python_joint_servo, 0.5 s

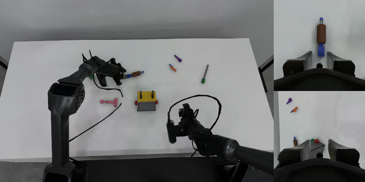R joints 47 84 -28 -68 27 9, 234 -137 163, 60 9 -79, -77 -21 -61, 35. L joints -10 144 -99 -48 40 -78, 491 118 37, 20 -53 -82, -96 -26 -6, 29. Camera 20 38 954, 38 2 -93, -1 -100 -2
right.servo_j([0.827, 1.470, -0.491, -1.189, 0.478, 0.159])
right.gripper.move(0.035)
left.servo_j([-0.179, 2.508, -1.723, -0.830, 0.692, -1.357])
left.gripper.move(0.029)

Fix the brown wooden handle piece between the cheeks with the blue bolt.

right.servo_j([0.753, 1.545, -0.609, -0.460, 0.199, -0.472])
right.gripper.move(0.036)
left.servo_j([-0.195, 2.582, -1.768, -0.862, 0.678, -1.334])
